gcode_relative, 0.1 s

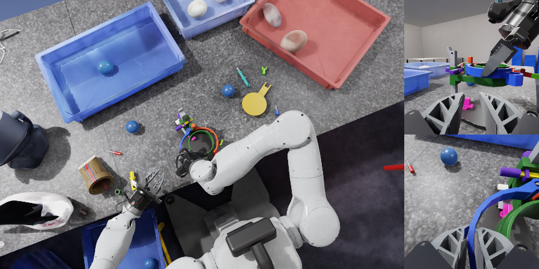R 388 68 168, 59 18 -79, 30 -95 0, 8. L 361 189 160, 49 -87 6, -87 -49 0, 17. Camera 191 77 1257, 22 -10 -97, -41 -91 0

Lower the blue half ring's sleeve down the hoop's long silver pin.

T1 G91 G1 X0.0 Y0.0 Z-1.1 A0.0 B0.0 C0.0 S0.0
T2 G91 G1 X0.0 Y0.0 Z0.0 A0.0 B0.0 C0.0 S17.8
